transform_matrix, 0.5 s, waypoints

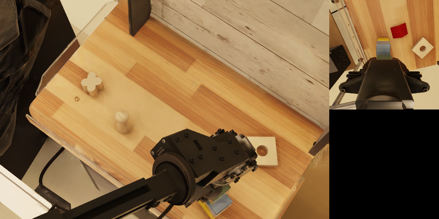R 218 -81 95, 0 -1 -100, 96 -27 1, 29. Camera 74 -109 767, 27 19 -94, 59 -81 0
matrix: 0.274 0.962 0.005 0.218 0.962 -0.274 -0.008 -0.081 -0.006 0.006 -1.000 0.095; gripper: 0.029

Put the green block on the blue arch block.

matrix: 0.271 0.962 0.000 0.217 0.962 -0.271 0.004 -0.080 0.004 -0.001 -1.000 0.090; gripper: 0.000
